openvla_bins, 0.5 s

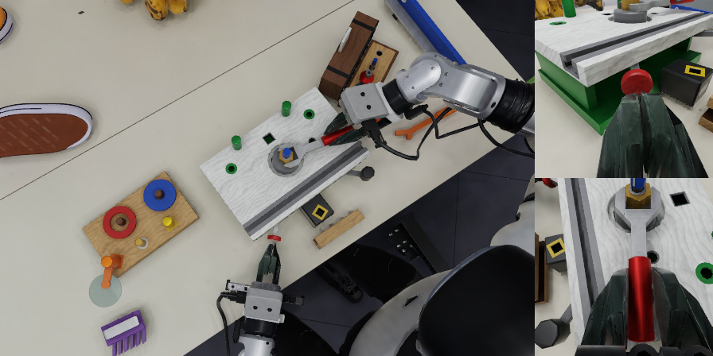R 104 -66 706, -71 44 55, -37 -90 23, 16. L 8 113 709, 16 -93 34, 99 15 -4, 0. Camera 771, 1 -25 -97

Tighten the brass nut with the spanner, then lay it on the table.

132 142 124 127 140 173 0 128 128 128 128 128 128 0
